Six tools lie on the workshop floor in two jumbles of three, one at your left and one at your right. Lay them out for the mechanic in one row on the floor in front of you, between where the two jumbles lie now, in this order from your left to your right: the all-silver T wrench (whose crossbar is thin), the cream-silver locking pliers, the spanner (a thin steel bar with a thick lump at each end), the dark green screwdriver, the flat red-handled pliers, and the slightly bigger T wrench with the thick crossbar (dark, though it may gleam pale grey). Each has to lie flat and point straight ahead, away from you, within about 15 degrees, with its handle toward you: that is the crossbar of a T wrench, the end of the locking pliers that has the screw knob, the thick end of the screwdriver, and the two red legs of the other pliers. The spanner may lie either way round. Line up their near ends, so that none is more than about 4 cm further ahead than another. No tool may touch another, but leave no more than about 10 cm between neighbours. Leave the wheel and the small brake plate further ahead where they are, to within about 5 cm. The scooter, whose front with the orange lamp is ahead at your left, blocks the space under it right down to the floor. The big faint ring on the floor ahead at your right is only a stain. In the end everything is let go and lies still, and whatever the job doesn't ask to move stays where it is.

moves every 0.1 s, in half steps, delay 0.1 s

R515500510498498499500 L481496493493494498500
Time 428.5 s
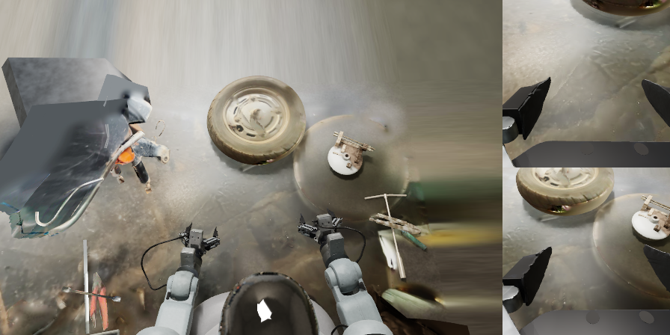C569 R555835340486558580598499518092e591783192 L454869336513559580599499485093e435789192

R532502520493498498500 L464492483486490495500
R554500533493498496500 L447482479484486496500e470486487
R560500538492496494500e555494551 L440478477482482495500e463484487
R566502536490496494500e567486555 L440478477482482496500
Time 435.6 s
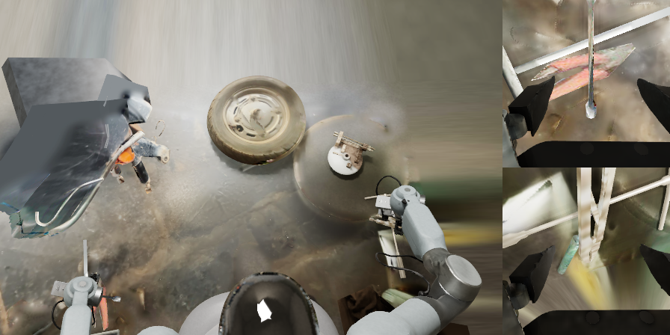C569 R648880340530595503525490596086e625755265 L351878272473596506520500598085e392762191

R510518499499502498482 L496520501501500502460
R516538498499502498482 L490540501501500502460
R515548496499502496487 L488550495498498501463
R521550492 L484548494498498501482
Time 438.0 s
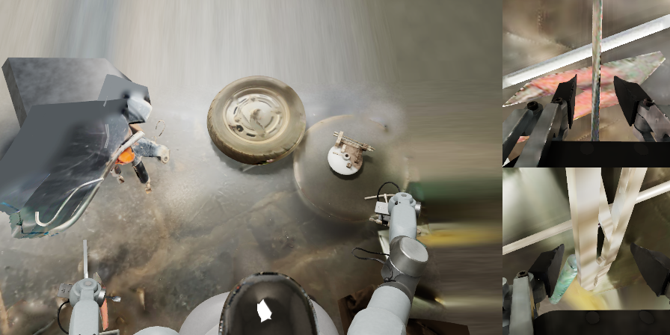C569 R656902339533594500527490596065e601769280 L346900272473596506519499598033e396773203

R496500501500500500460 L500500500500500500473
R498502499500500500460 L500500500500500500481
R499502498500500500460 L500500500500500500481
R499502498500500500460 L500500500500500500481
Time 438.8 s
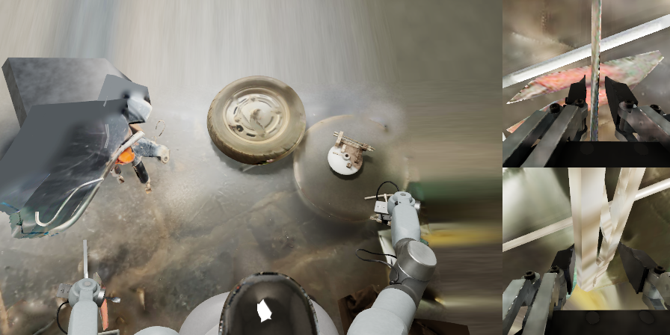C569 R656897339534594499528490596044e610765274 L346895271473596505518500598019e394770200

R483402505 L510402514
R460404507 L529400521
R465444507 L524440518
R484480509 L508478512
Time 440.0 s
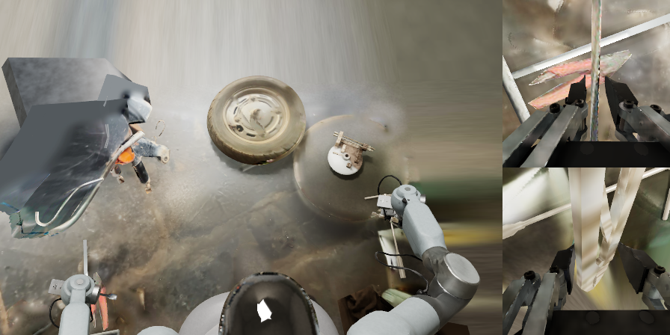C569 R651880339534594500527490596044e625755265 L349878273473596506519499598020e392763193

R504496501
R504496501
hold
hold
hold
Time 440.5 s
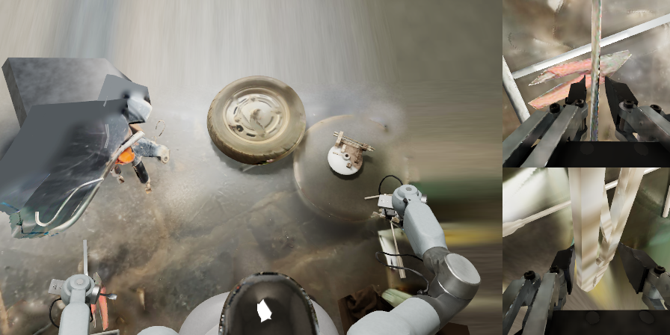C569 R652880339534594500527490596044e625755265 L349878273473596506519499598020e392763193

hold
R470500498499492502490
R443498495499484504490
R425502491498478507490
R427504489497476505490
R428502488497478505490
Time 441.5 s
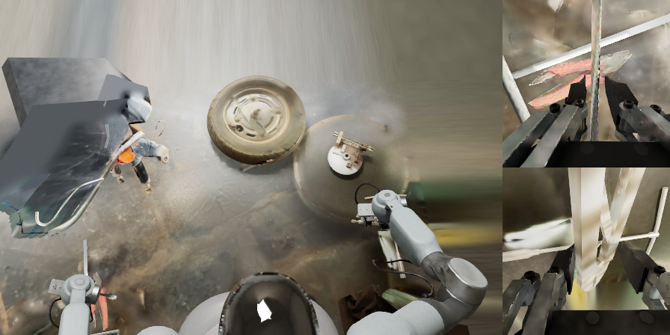C569 R626878338526596507501492600044e628753262 L349878273473596506519499598020e392763193

R426504487499476504490
R428506486499478504490
R426506487499478504490
R425506489499478504490
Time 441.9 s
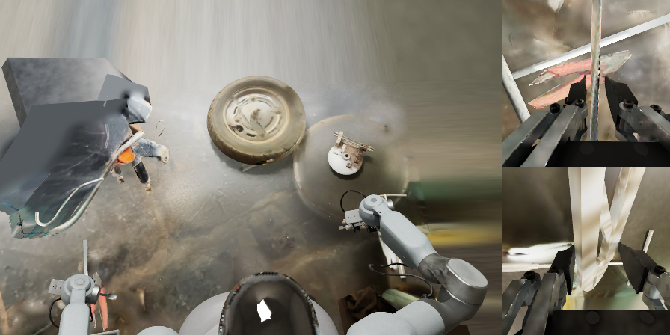C569 R612878336523597511485492599044e628753262 L349878273473596506519499598020e392763193

R418506489499476504490
R421506490499476504490e489518499
R421506490499478504490e487520499
R420506488499478504490
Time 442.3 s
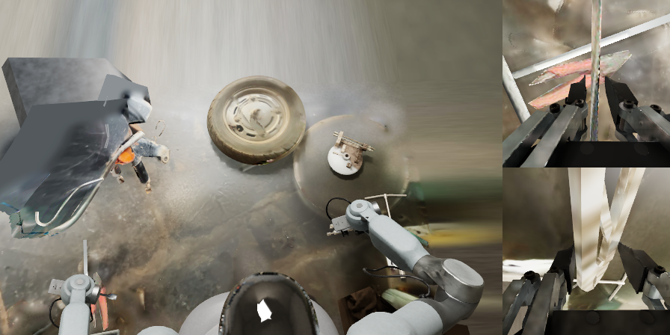C569 R600879335519597514472492596044e627754262 L349878273473596506519499598020e392763193

R420506488499476504490
R422506488499478504490
R421504492501478504490
R419504493501476504490
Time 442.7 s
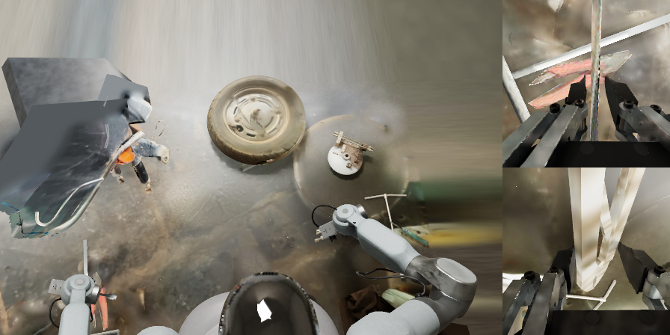C569 R586879333515597516458491590044e625757263 L349878273473596506519499598020e392763193

R419506491501476504490
R421504492503478503490
R423504492503478503490
R421504490501476504490
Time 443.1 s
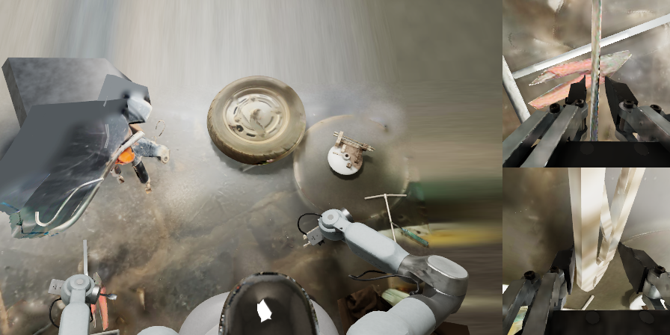C569 R572880332511597520445489583044e622760266 L349878273473596506519499598020e392763193

R419504491501476502490
R419504493502478501490
R419506491503478503490
R423506490503476503490
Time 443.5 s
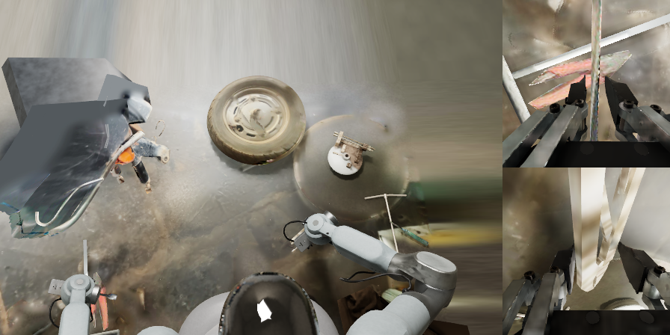C569 R557881331507597523433487573044e617763269 L349878273473596506519499598020e392763193

R423506490502476501490
R421504492504478501490
R419504491505478503490e467524509
R423506490502478501490e467524509
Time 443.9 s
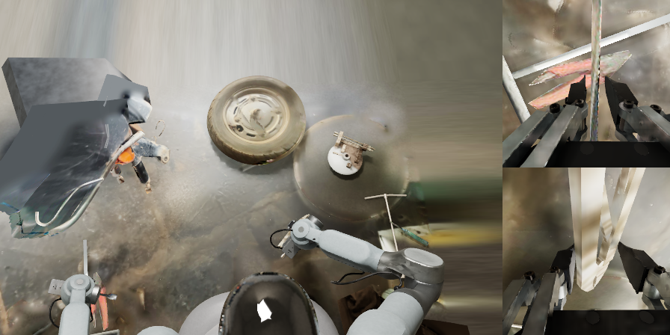C569 R543881330502596527422485561044e612766272 L349878273473596506519499598020e392763193

R422508486502478501490
R422508488504478501490
R424508487504478501490
R423506490504476501490
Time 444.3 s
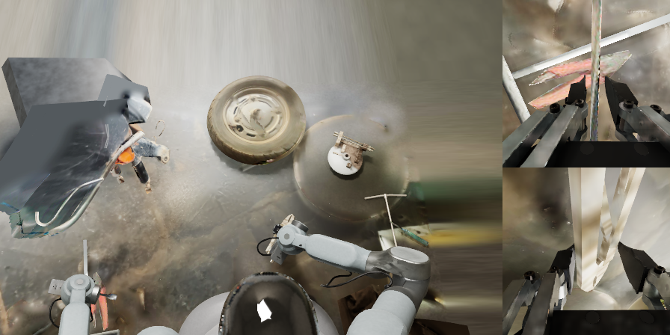C569 R529883329498595530414483549044e605770275 L349878273473596506519499598020e392763193

R423506492504476501490
R423506492504478501490
R423508492506478500490
R423508492506478498490
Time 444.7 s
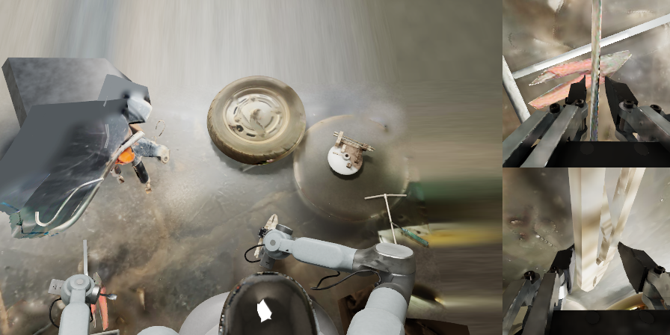C569 R515884327493594533408482534044e597773278 L349878273473596506519499598020e392763193

R425508489506478498490
R425508491506478500490
R425510489506478498490
R425510491506478498490
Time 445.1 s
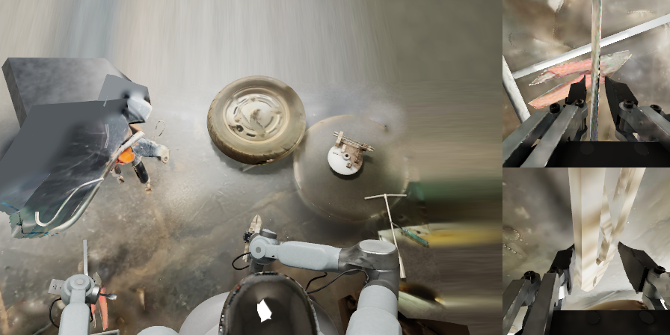C569 R501886326489593536404482519044e588775282 L349878273473596506519499598020e392763193

R423510492506478500490
R428514493508480498490
R429516490508480498490
R442530491506484498490e450522491
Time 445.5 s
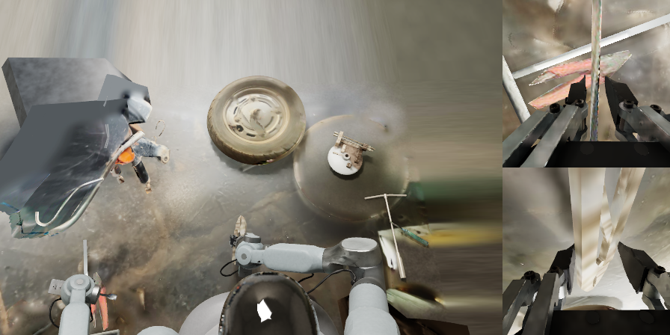C569 R487888325485591539402482504044e578778284 L349878273473596506519499598020e392763193

R463542493504490499490e458522482
R478542489500494500490
R487534491
R492528494
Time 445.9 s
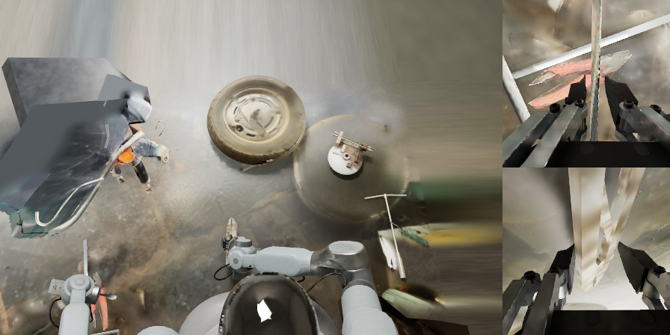C569 R480894325483590540402482497044e570781282 L349878273473596506519499598020e392763193

R494526491
R492520492
R489516491
R491516490
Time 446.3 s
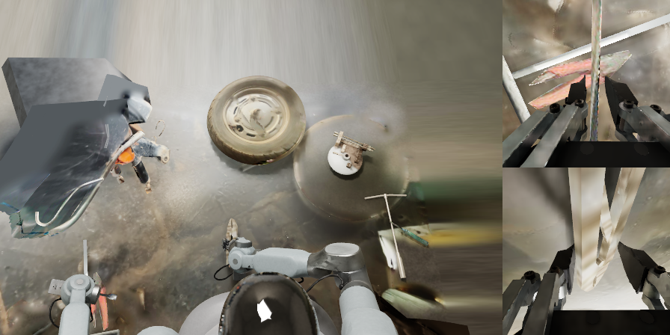C569 R481899325483590540402483497044e568782281 L349878273473596506519499598020e392763193

R491516490e489514482
R492512492e491512484
R489510491
R488508493
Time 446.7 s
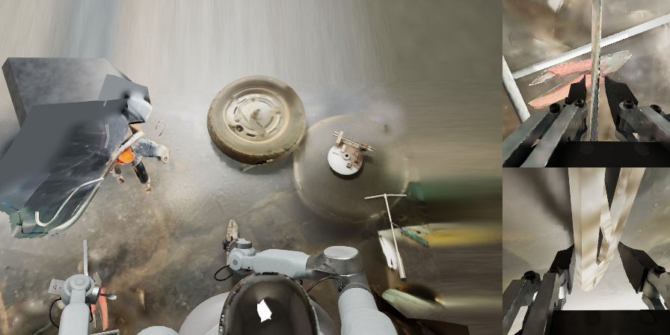C569 R481902325483590540401483497044e567784279 L349878273473596506519499598020e392763193

R490504492
R490502492
R490500492
R490500492
R490500492
R490500492
R490500492
R490500494
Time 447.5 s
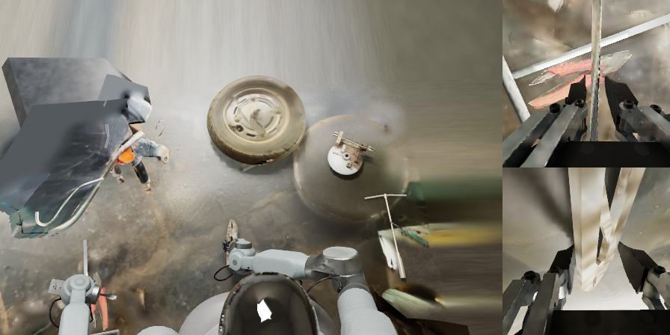C569 R480902325483590540402483497044e567784278 L349878273473596506519499598019e392763193

R495500495
hold
hold
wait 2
R500500500500500500531
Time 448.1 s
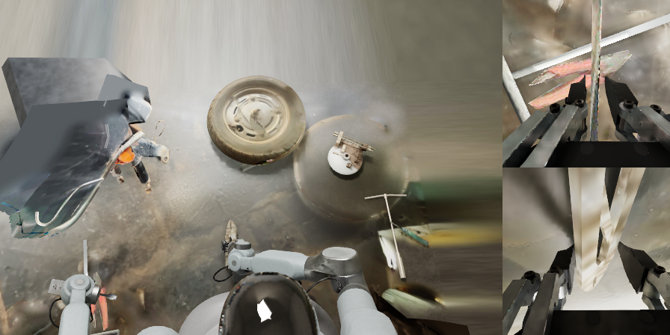C569 R480902324482590540402482496044e566784278 L349878273473596506519499598019e392763193

R500500500500500500531
R500500500500500500528
R500500500500500500511
hold
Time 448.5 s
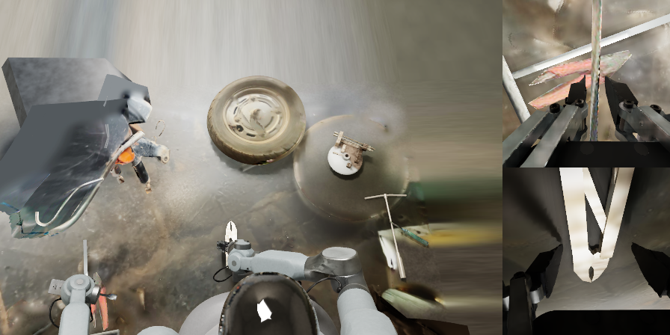C569 R479902324482590540402482496073e566784278 L349878273473596506519499598019e392763193

hold
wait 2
R500488500
R500476500
R501444502
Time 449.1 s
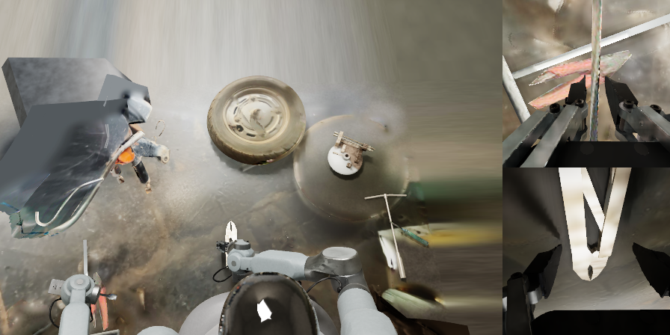C569 R479900324482590540402482496074e568783279 L349878273473596506519499598019e392763193

R502420501
R511402501
R522400498
R516440500
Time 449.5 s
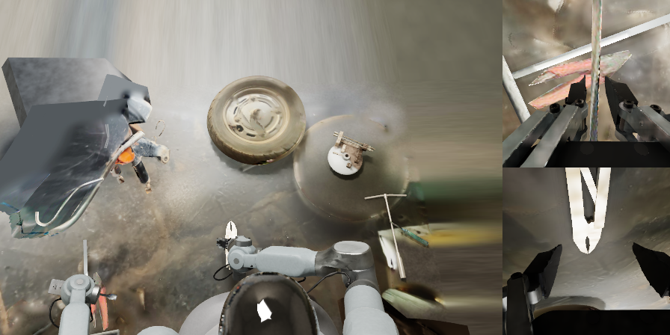C569 R482885324483590540401483497074e574780282 L349878273473596506519499598019e392763193

R499478498
R501500496
R505502497
R506502498
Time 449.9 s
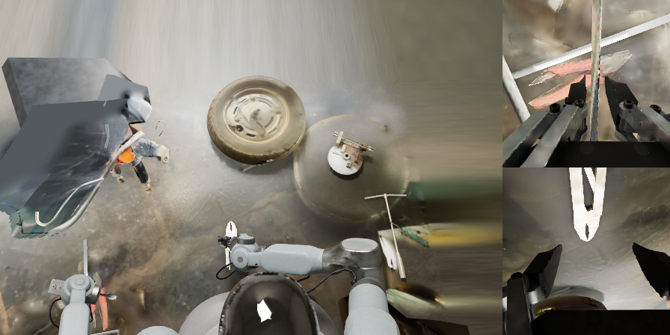C569 R482879325482590540402482496074e579777283 L349878273473596506519499598019e392763193

R506502498
R504504499
R504504499
R504502499
R503502497
R503502497
R503502497
R503502497
R524500504499498496512 L515500510498504501490
R542498509500496494512 L530500519498508499490
R559496519502494493509 L544498532499514496490
R563494520500490492500 L548498533498516499490
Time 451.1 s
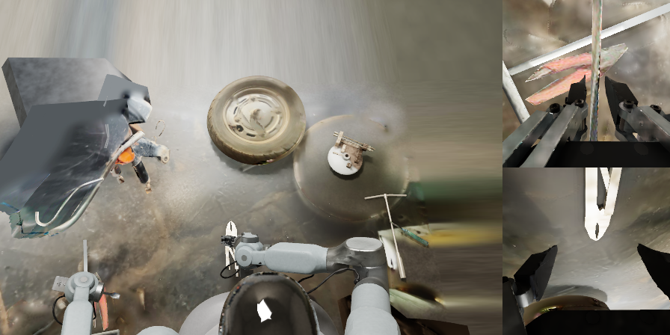C569 R488879325484591539401485494084e583776284 L353878276474596506523500597019e392764194

R570494522500490492500 L553498535498514499490
R566492523500492494500 L556500537499514496490
R569494517500492492500 L553500535499516496490
R567494517500492492500 L554500531498516499490
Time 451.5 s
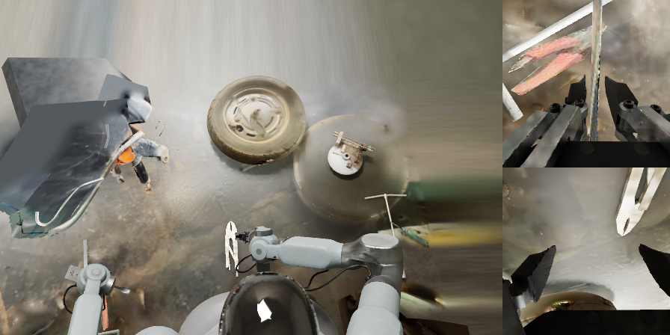C569 R502879329487592538401491488085e592770285 L363878283476597507533501594020e391766197

R567494517500492494500 L554498533498514499490
R569494517500492494500 L558500532499514496490
R570496514500492492500 L556500530499516498490
R570496512500490492500 L557502528499516498490
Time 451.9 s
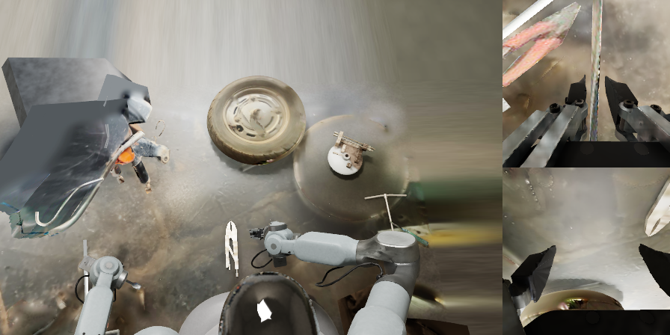C569 R516878332489592537402496482085e601764285 L373877289478597508543502590020e392768201

R570496512500490494500 L560502529499516496490e514522515
R572496512500492494500 L557502528498514499490e517524516
R571496510500492492500 L557500528499514498490
R570496508500492492500e535478484 L559500527499516496490
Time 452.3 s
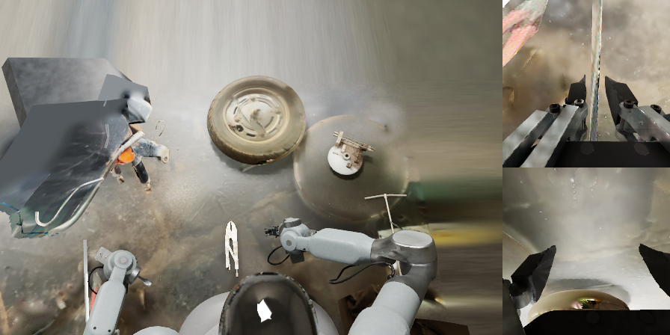C569 R531877334492593536403501476085e609758283 L385878294480598509552503585020e394772204

R570498508500492492500e537478482 L557502526499516498490
R570498508500492492500 L559502527499514498490
R568498506498492494500 L562504523499514498490
R570498508498492494500 L559502526499516498490
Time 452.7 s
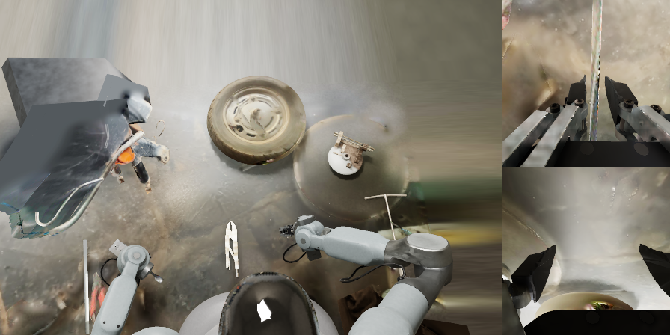C569 R545877335495594535405506470085e616753281 L396878299482598510561503579020e396775208

R574498507500492492500 L560502521498516499490
R574498505500492492500 L558502524499514498490
R573500503498492492500 L562504523499516496490
R576500504498492492500 L559504519499516498490e500506529
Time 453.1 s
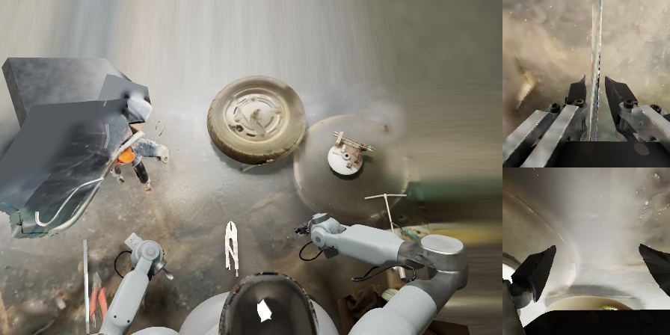C569 R559876336497594534407510464085e622747278 L408879304484598511570503572020e398778212

R576500506500492492500 L558502522499514498490e498504532
R578500504500492492500 L559504519499516498490
R575500501498492492500 L562504521499516498490
R577500502497492490500 L560506517499514498490
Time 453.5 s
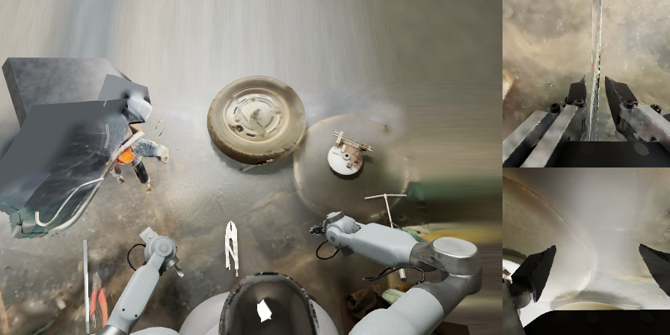C569 R574876337500595533411514457085e626742275 L419879308487598512577502564020e399780218

R575500502500492492500 L559504519499514498490
R575500502498492492500 L558506515500516500490e502504537
R577502500498492492500 L559506517500516500490e498502540
R577500502500492492500 L558506515499516498490
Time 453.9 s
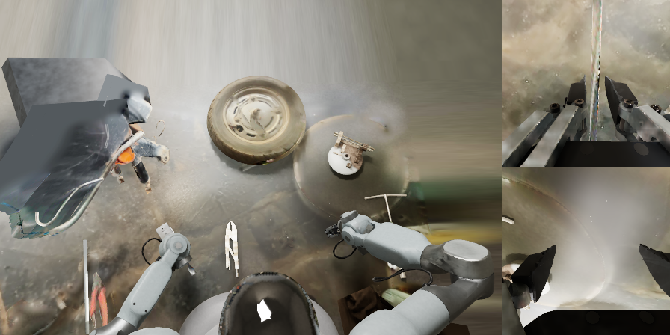C569 R588877336503595531415518451085e630738272 L432880312489598514584502555020e402783223

R578502498498494492500 L560504515499514498490
R577500500498494492500 L560506515499514498490
R577500500498492492500 L560506515499516498490e510506539
R578500498498492492500 L558506513500516500490e505502542
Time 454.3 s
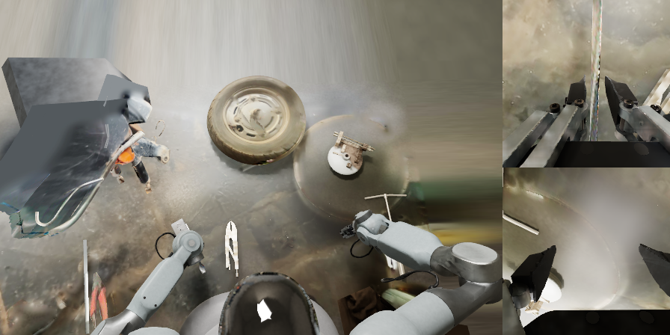C569 R604877336506595530419522445085e633734269 L445881315492599515590501544020e406785230

R578500498498492492500 L559506513500514500490
R576500498498492492500 L561508512500514500490
R576502496498492492500 L559508511500516500490
R577502494498492492500 L556508510500516500490e513502540
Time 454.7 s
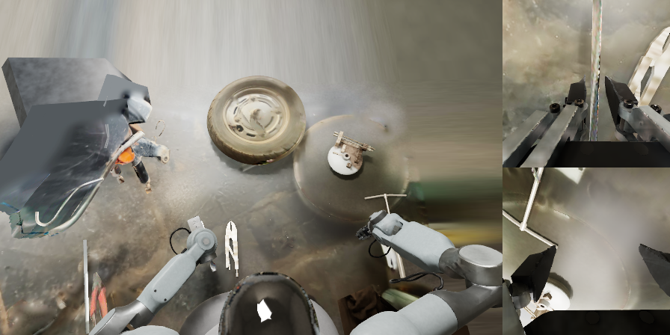C569 R617877335508595529424525440085e634731267 L456882318493599516593501536020e408787236

R578502491498494492500 L560508509499514498490e510500543
R576502492498494492500 L561506510499516498490
R576504490498492492500 L562508506500516500490
R576504490498492492500 L559510505502514499490
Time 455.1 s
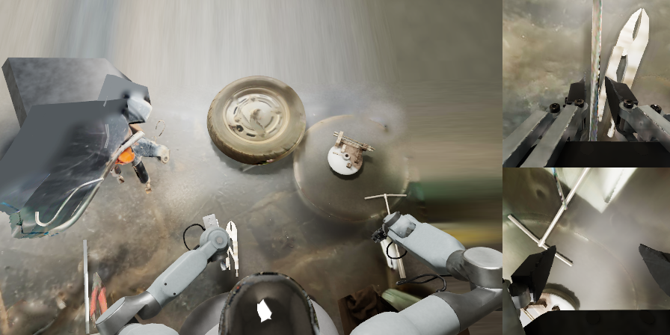C569 R631878333511595528429527435085e636729266 L468884320495599516597500525020e412787243

R577502485498492492500 L561510502500514500490e518500537
R575502486498492492500 L559510503500516500490e516498543
R576504482498492492500 L561510502502516499490
R570506483498494492500 L553512496500514500490
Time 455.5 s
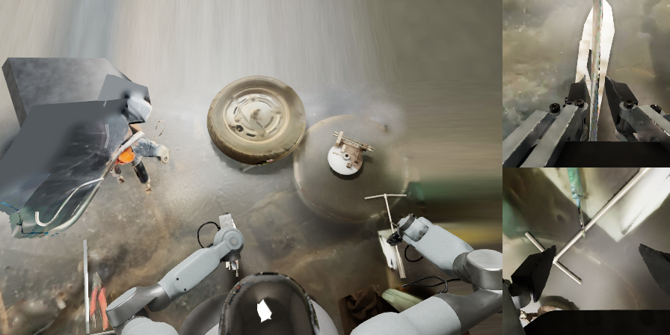C569 R646879330514595527435529430085e636729265 L480885321497598518599500515020e417788250

R549506483497496495500 L536508494500510500490
R538504486497496497500 L527506501502506499490e505494526
R534504487497496497500 L529506498500506500490e504492530
R537504484 L526504497500508500490
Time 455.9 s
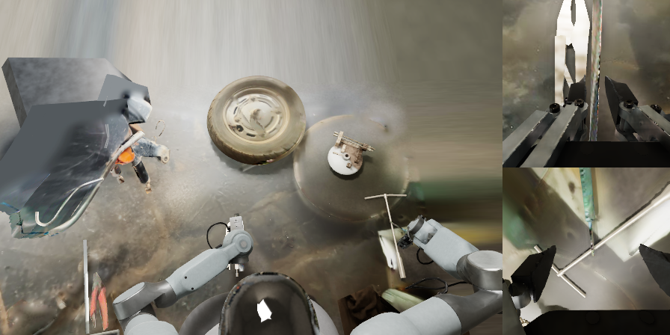C569 R655879328516595526438530428085e637729264 L488887320499598518600500508020e420789253

R529504486499496496500 L522504498500506500490
R526504489 L518506497500506500490
R520504490 L516504500e502492522
R518502491498498499500 L512502499500504500490e499490525
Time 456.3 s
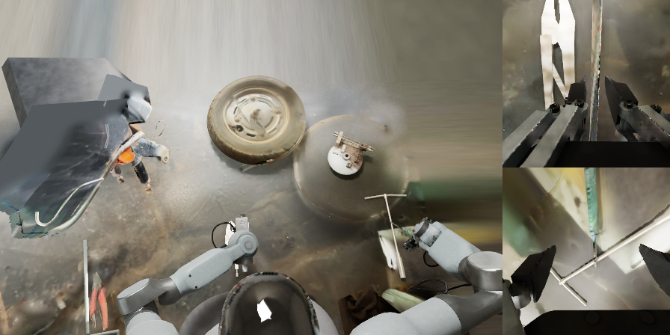C569 R660880326517595526440531426085e637729264 L492888319500598518600499504020e422789256

R516502491 L511502501
R517502493 L512504499500504500490
R515504494499498498500 L516504498
R511504493 L508500500
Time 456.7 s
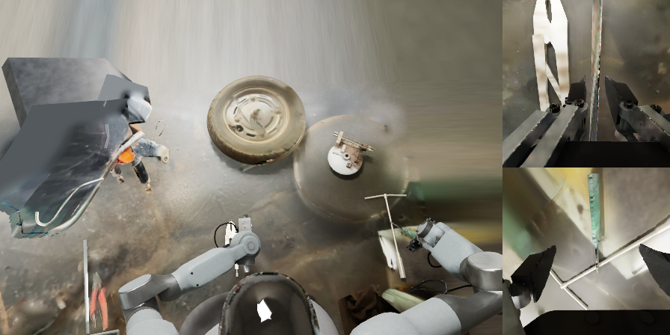C569 R663880325518595526441531425085e637729264 L495889319500598518600499502020e422787259

R503502495 Le497494511
Le497494511
hold
L504500499
